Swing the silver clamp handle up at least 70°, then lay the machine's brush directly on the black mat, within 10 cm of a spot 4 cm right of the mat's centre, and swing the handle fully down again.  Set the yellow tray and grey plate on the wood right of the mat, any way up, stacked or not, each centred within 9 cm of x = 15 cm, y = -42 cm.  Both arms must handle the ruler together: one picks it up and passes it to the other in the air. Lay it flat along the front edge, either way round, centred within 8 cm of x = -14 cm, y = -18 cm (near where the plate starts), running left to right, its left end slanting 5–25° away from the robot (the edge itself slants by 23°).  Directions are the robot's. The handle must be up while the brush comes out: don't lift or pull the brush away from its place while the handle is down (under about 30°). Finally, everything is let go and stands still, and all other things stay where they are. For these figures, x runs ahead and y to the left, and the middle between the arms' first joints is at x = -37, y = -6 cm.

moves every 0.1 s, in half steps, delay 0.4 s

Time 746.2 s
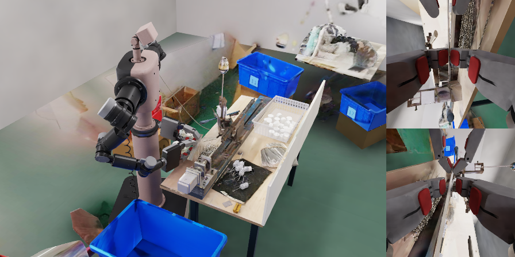C535 R502817666565515575512401509032e389764578 L510818685592515464487599507007e396758758

R500500500
R500500500500500500506
hold
hold
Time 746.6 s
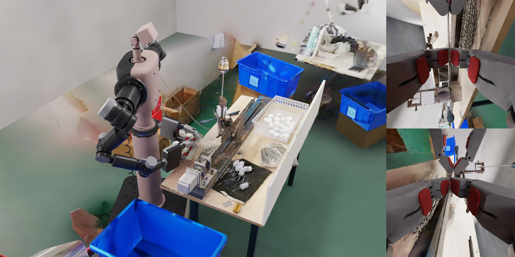C535 R502817666564515575512401509001e390765578 L510818684592514463487599507007e396758758

hold
hold
hold
hold
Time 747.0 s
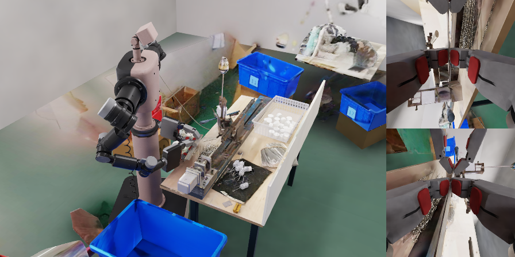C535 R502817666564515575512401509007e390765578 L510817684592514464487599507007e396758758

hold
L500500500498500499540
L500500500498500499540
L501500498500500500531
L500500500500500500515
L500500500500500500505
hold
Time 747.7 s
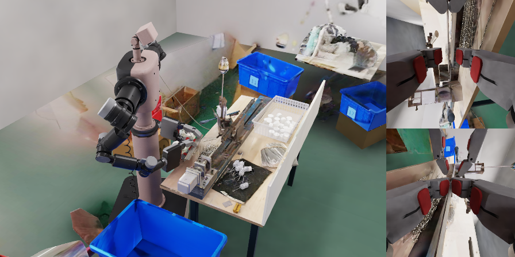C535 R502817666564515575512401509006e390765578 L510817684592514464488599507047e396758758

hold
hold
hold
L500500500500500500506
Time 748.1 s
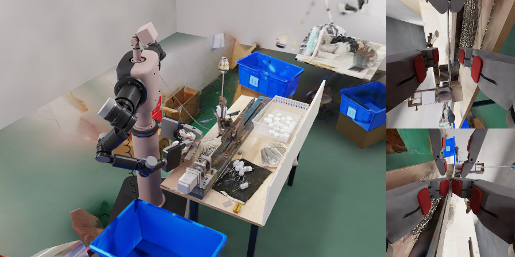C535 R502817666564515575512401509006e390765578 L511817684592514464488599507062e397758758

hold
L500500500500500500505
hold
hold
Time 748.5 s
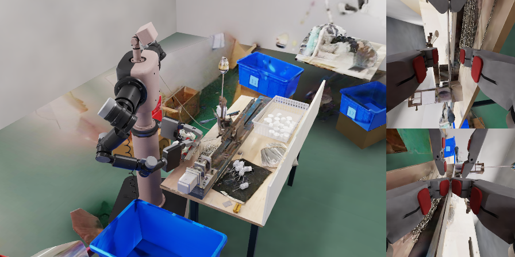C535 R502817666564515575512401509006e390765578 L511817684592514464488599507057e397758758

hold
hold
hold
hold
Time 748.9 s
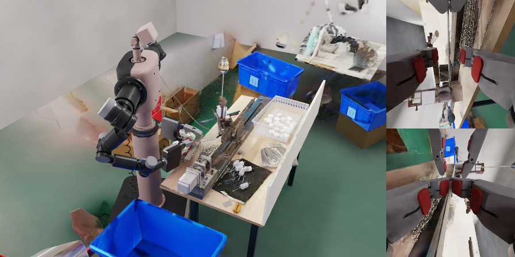C535 R502817666564515575512401509006e390765578 L511817684592514464488599507060e397758758

L500500500500500500506
hold
hold
hold
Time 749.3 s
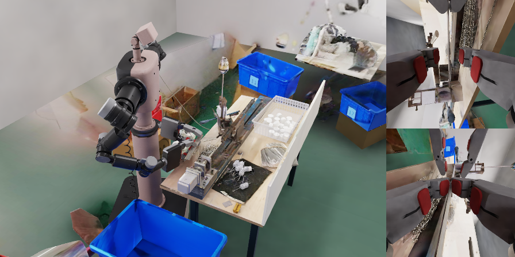C535 R502817666564515575512401509006e390765578 L511817684592514464488599507063e397758758

hold
hold
hold
L500500500500500500505
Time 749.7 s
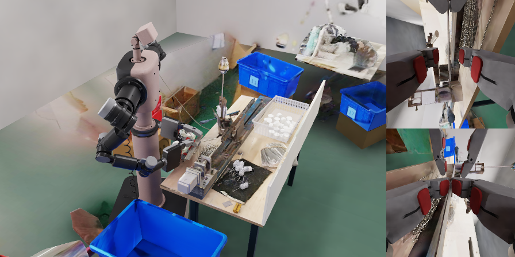C535 R502817666564515575512401509006e390765578 L511817684592514464488599507062e397758758

hold
L500500500500500500506
hold
hold
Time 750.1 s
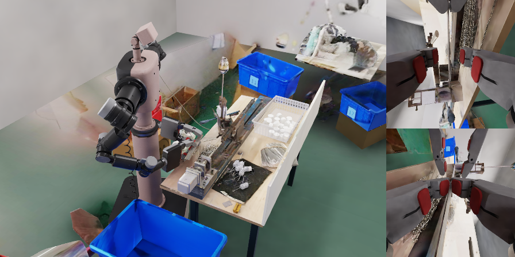C535 R502817666564515575512401509006e390765578 L511817684592514464488599507057e397758758

hold
hold
hold
hold
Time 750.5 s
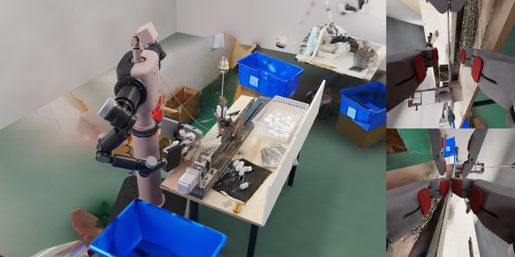C535 R502817666564515575512401509006e390765578 L511817684592514464488599507059e397758758

L500500500500500500506
hold
L500500500500500500505
hold
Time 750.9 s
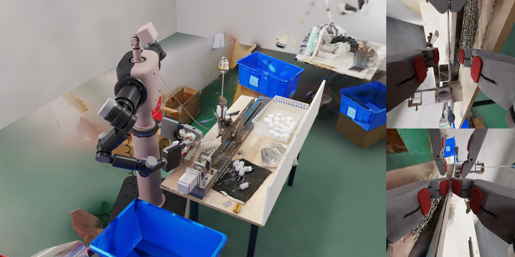C535 R502817666564515575512401509006e390765578 L511817684592514464488599507062e397758758

hold
hold
hold
hold
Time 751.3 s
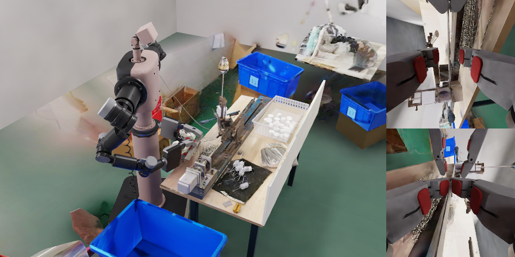C535 R502817666564515575512401509006e390765578 L511817684592514464488599507062e397758758

L494500506
L490498511500502500506
L488498510
L489498508500504500505
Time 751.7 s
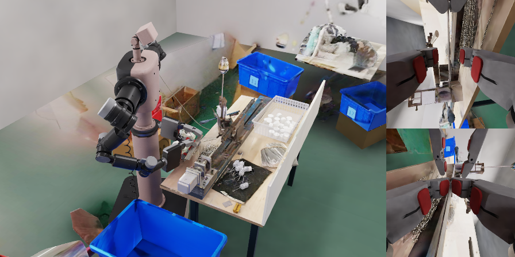C535 R502817666564515575512401509006e390765578 L511817684592514464488599507057e396758759

L489500508
L491500509
L493500505
L494498503
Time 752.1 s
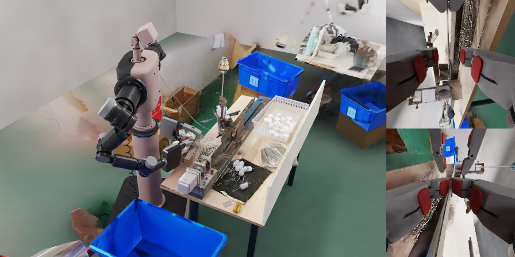C535 R502817666564515575512401509006e390765578 L509817687592514462488599507058e395758761

L493498505500502500505
L494500506
L495500504500502500505
L495498504
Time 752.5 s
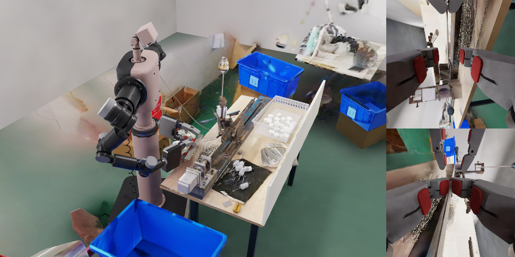C535 R502817666564515575512401509006e390765578 L507817688591514462488599508061e395757763

L495500504500500500505
L495500502
L496500503
L496500503500502500500
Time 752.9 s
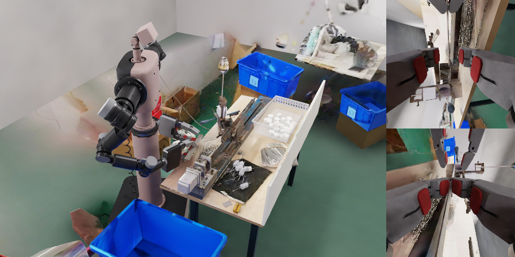C535 R502817666564515575512401509006e390765578 L506817689591514461488599508062e394757765

L496500503
L495498504500502500505
L496498503
L496500503499500502506
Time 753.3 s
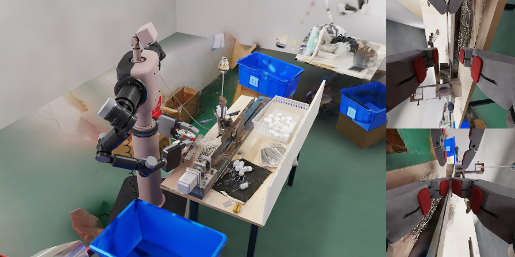C535 R502817666564515575512401509006e390765578 L505817689591514460488599508058e394756766

L496500503
L495500504
L495500504
hold
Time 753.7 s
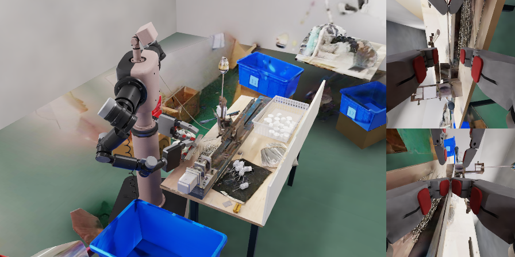C535 R502817666564515575512401509006e390765578 L504816690590514459488599508057e393756767

hold
hold
L500500500500502500506
hold
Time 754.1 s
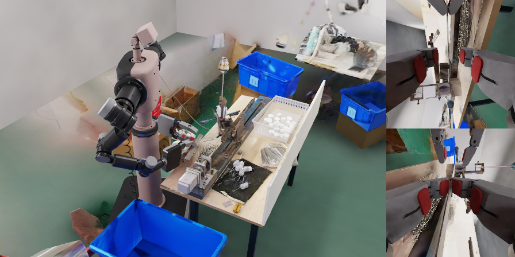C535 R502817666564515575512401509006e390765578 L503817690590515459487599508060e393755768

L500500500500500500506
hold
hold
hold
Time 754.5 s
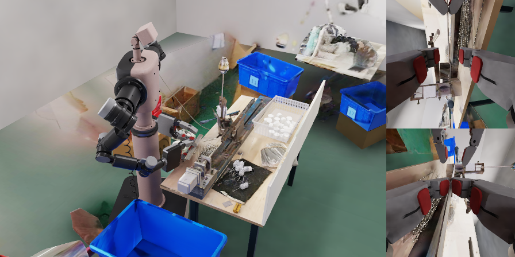C535 R502817666564515575512401509006e390765578 L503816691590514459488599508062e393755768

hold
hold
hold
L500500500500500500507
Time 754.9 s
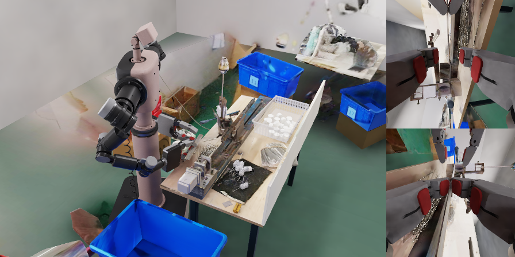C535 R502817666564515575512401509006e390765578 L503817691590514459488599508060e393755768

hold
hold
hold
hold
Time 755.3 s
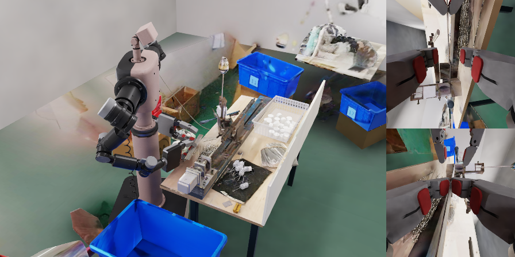C535 R502817666564515575512401509006e390765578 L503817691590514459488599508057e393755768

hold
hold
hold
hold
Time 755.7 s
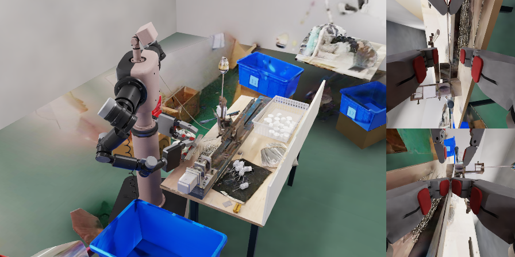C535 R502817666564515575512401509006e390765578 L503817691590514459488599508060e393755768

L500500500500500500506
hold
hold
hold
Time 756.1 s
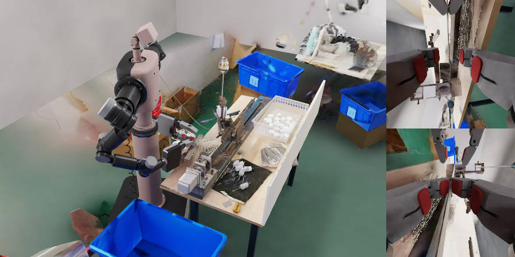C535 R502817666564515575512401509006e390765578 L503817691590514459488599508063e393755768

hold
hold
hold
L500500500500500500506
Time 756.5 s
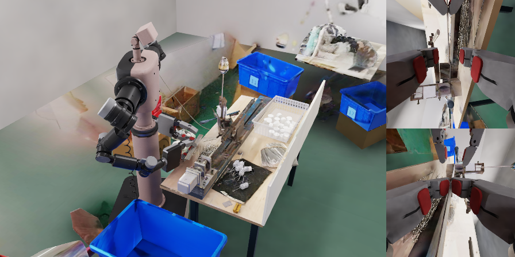C535 R502817666564515575512401509006e390765578 L503817691590514459488599508061e393755768

hold
L500500500500500500505
hold
hold
